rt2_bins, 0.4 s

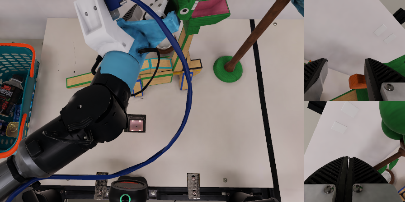R 432 -218 425, 90 17 -41, -26 -56 -79, 0. L 402 -14 356, 93 -25 -25, -4 -78 62, 53. Camera 117 -22 690, 28 1 -96, 1 -100 0

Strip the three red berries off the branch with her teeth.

0 128 132 114 127 132 130 255 128 128 128 128 128 128 115
